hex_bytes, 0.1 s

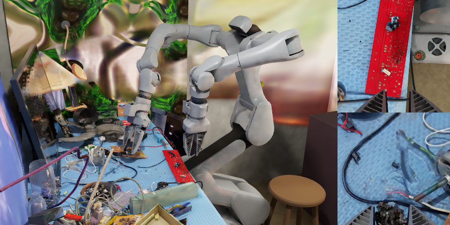R -176 740 1546, -27 91 -32, -81 -4 58, 40. L 96 686 1405, -6 98 16, 93 0 38, 27. Camera 817, 0 34 94, 100 0 0

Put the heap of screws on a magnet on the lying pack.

7718627B182F7C7712FFF800800800800800800C56
